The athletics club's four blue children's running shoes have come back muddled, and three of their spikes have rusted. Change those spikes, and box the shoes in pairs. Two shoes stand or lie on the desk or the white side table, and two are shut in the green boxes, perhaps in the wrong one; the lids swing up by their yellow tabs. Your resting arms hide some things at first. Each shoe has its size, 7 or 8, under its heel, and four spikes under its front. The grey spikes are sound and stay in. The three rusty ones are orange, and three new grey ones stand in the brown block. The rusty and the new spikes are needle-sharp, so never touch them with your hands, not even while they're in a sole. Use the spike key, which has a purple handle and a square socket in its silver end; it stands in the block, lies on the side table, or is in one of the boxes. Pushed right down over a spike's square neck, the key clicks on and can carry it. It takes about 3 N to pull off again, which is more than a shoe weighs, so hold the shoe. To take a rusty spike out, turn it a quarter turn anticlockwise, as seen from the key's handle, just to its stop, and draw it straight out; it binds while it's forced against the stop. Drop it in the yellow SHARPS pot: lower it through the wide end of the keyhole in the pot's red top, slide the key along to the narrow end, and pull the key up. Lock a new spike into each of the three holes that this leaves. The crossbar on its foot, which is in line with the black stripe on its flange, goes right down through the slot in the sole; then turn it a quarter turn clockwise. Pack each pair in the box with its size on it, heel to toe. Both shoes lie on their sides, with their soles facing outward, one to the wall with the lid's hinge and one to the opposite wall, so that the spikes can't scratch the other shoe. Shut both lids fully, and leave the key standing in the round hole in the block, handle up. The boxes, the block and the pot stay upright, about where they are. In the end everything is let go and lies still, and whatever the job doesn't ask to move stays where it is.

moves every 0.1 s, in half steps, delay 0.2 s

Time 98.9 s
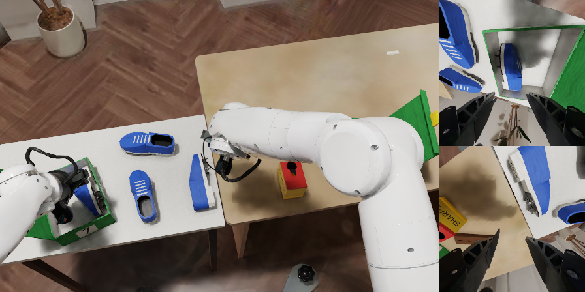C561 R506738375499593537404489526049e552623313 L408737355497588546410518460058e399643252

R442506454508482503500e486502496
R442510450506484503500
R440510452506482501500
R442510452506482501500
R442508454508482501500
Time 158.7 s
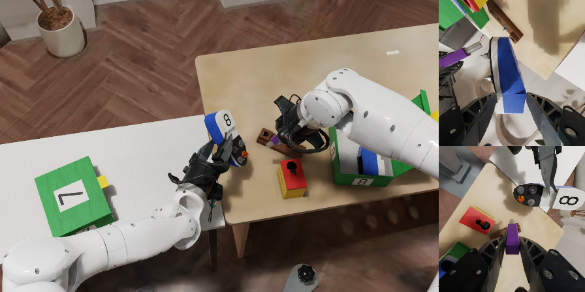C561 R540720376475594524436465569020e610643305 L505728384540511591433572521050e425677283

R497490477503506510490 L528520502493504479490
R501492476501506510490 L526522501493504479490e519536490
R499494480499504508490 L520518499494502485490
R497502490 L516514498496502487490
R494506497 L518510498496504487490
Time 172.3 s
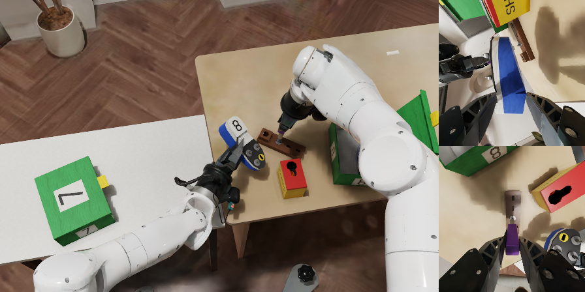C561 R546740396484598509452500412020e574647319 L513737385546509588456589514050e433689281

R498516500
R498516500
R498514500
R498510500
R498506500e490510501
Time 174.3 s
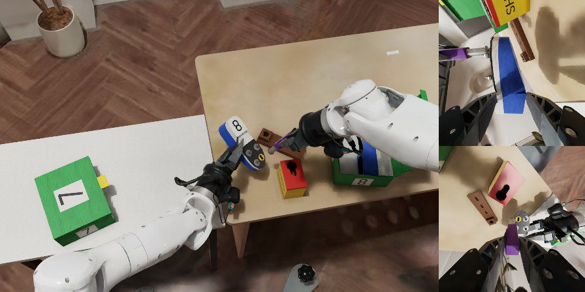C561 R541722373449583523432478430020e615637299 L513737385546509588456589514050e433689281

R491508491499504506490
R489508490499504506490
R493506493
R495502495
hold
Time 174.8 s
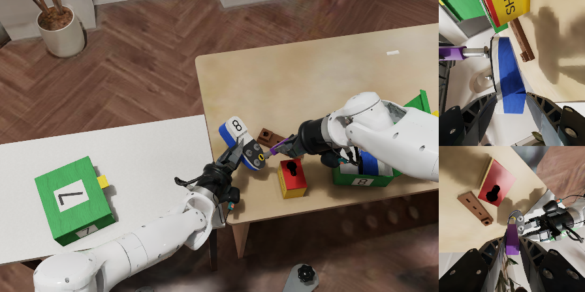C561 R538723371447581524431475432020e618639297 L513737385546509588456589514050e433689281

hold
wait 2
R499502504504496503490
R499502506507494505490
R501508504
R500510500
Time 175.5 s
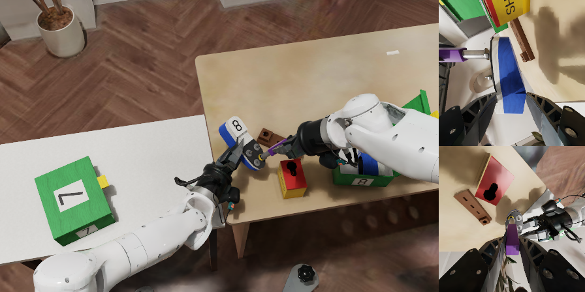C561 R537723372444579526433476430020e618639297 L513737385546509588456589514050e433689281

R498510502
R498510502
R496510501
R496512501
R494512501
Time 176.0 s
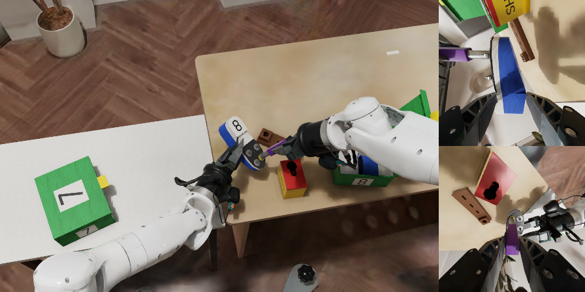C561 R537725372444579526433476430020e618640297 L513737385546509588456589514050e433689281

R496512501
R498508502
R500504502
hold
hold
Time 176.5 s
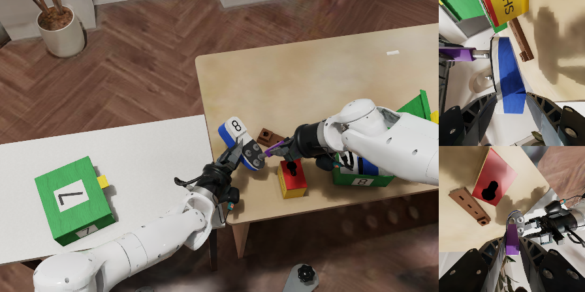C561 R536727372444579526433475430020e617641298 L513737385546509589456589514050e433689281

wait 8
R500504500
R500504502498500502490
R500504502479536507490
R500504500462572511490
R499500496458580511490 L504498499
R499500496458580511490 L504498499
R499500496458580513490 L504498499
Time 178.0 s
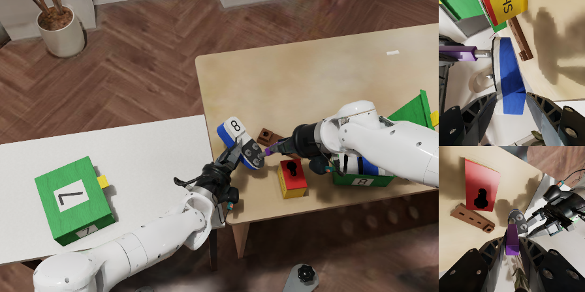C561 R536728373451581530414458472020e617642299 L512737385545509589456589513050e433689280

R497500496456580512490e493516509
R497500496456580512490e488520513
R494500497458582513490
R494500497458580513490
R494500499458580513490
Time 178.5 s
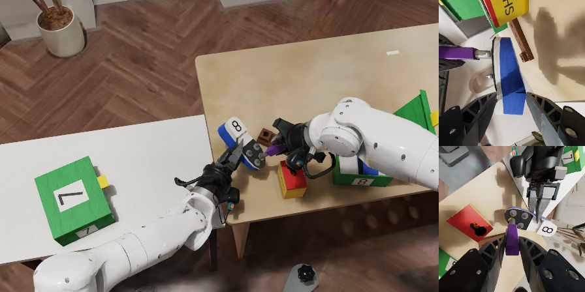C561 R537728372465589529431455557020e615644301 L513737385546509588456589514050e433689281

R494500499475546507490
R494500501494508499490e493510505
R496496499506486497490
R498492500514474498490
R502488498510484499490
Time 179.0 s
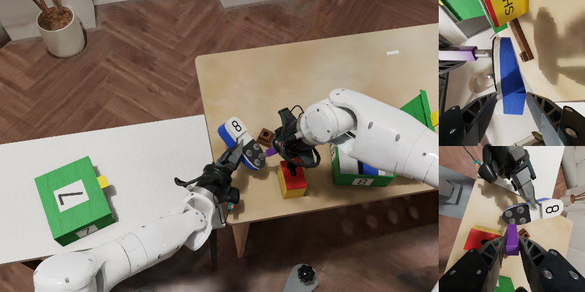C561 R537728372470593523455465582020e612646303 L513737385546509589456589514050e433689281

R504484497
R504476497 L496504501
R508472497 L494506503
R510464499 L490510503
R512458498 L488510502
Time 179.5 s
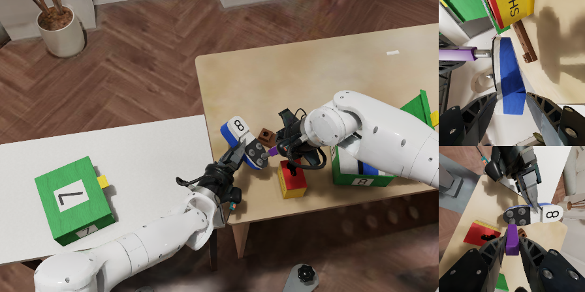C561 R539725371470592525449463578020e614645301 L515736385547508588457589515050e433689281

R506470499 L494506499
R500486502 L496504499
R496494499
R496494499
R496494501
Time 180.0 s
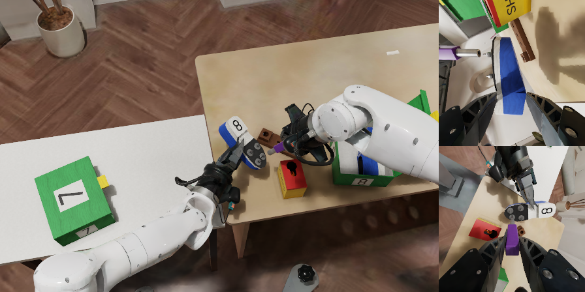C561 R541720371470592525449462577020e616643299 L513737385546509588456589514050e433689281

R498494502
R498496500
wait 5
R504496515499494492490
R506492529500488484490
R497506550501484478490
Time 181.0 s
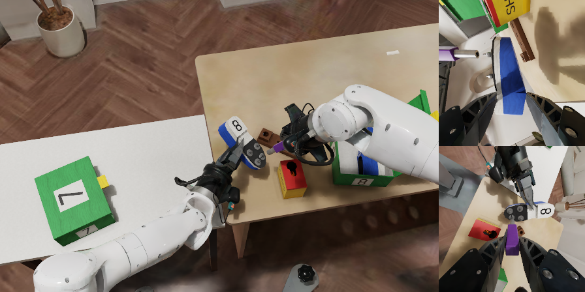C561 R541720371471593524447463577020e613643301 L513737385546509588456589514050e433689281

R490526559499482474490
R486536561500482470490
R486538559500482470490
R486538559500482472490
R488536559500482472490
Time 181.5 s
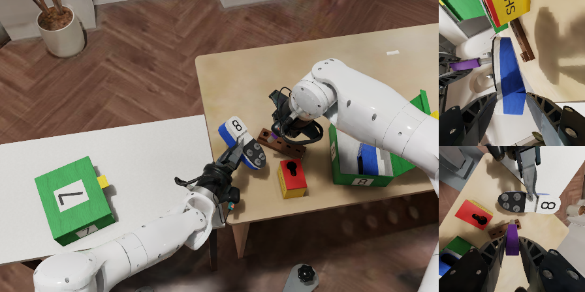C561 R539724386489597521428477566020e597642312 L513737385546509588456589514050e433689281

R493524535498490482490
R494522527500492486490
R498524530500490484490
R492526529500492484490
R495520522500494488490
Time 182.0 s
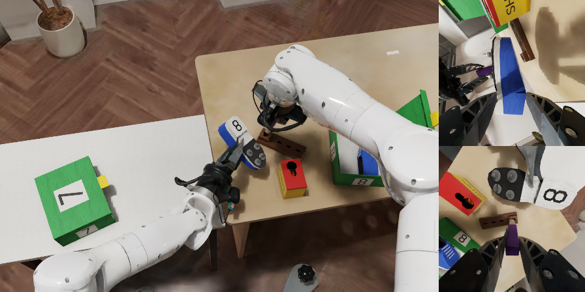C561 R537730396503598521418490557020e578645318 L513737385546509588456589514050e433689281

R500520512499496492490
R503520504
R502520502
R500518502
R500518502
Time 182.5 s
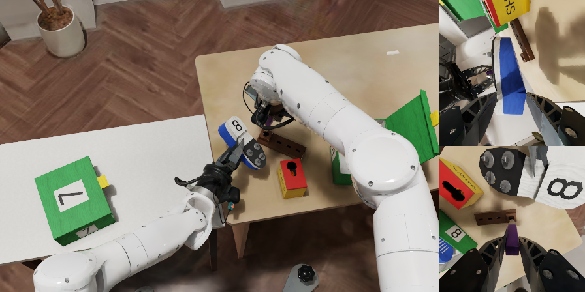C561 R536735400508598521416495555020e567650319 L513737385546509588456589514050e433689281

R500518500
R502516500
R500510500
R500504500
hold
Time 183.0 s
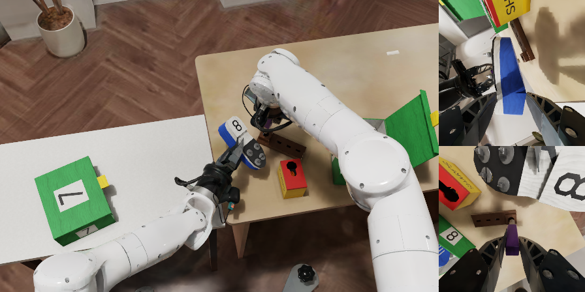C561 R536738400508598520416495555020e566652319 L513737385546509588456589514050e433689281

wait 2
R503506496501498496490
R505510495501500494490
R503512496
R502514498
R500512500
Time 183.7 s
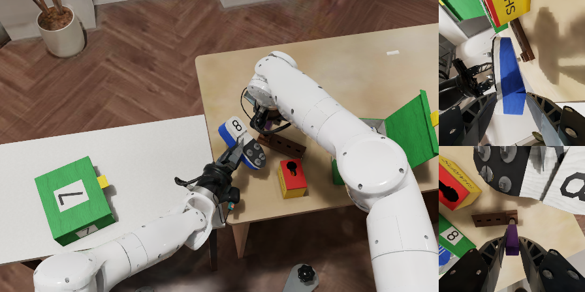C561 R536739400510597521416497554020e565652319 L513737385546509588456589514050e433689281

R500510500
R500508502
R500510500
R500510500
R500510500
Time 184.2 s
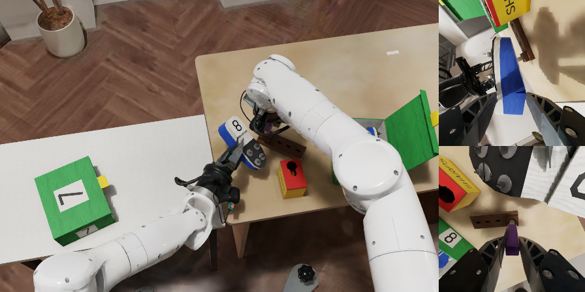C561 R536742400510597521416497554020e564654319 L513737385546509588456589514050e433689281

R500504500
hold
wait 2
R500508500
R500512502
R500514500
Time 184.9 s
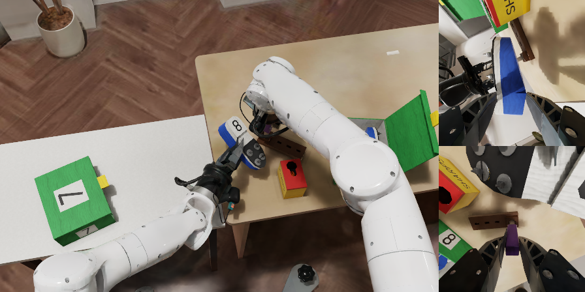C561 R536743400510597521416497554020e563655319 L513737385546509588456589514050e433689281

R500514500
R500516500
R500516500
R500510500
hold
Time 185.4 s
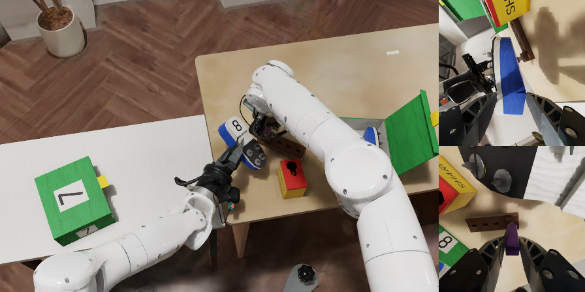C561 R536747400510597521416497554020e561657318 L513737385546509588456589514050e433689281

hold
hold
R500500500500498500531 L501498494499502496490
R500500500500498500531 L501494490495502491490
R500500500500500500524 L503486478492506481490
R502500500500500500505 L504476470490510472490
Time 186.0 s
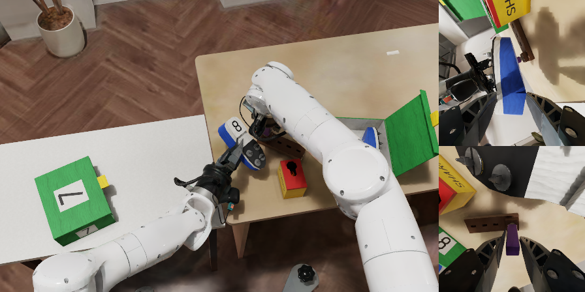C561 R536747400510597521416497554044e562657318 L513737384547509588458590513050e432689279

R499470494 L498480469488508472490
R496442487 L498480471489508474490
R493442493 L501484480494506481490
R490448481500496512500 L501484480494506481490
R489446464497494520500 L503482476491508477490
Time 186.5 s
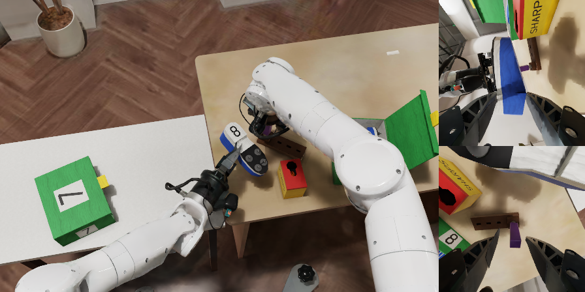C561 R536740398511597521416498554049e568652319 L513733377554506584480598506050e426689275

R496450469498496518500 L501484480492506481490
R493460463499492524500 L501482478491506479490
R489468448499488534500 L502478470490508472490
R494466443497488538500 L501476466490510470490
R492464440497488538500 L501480466488510472490
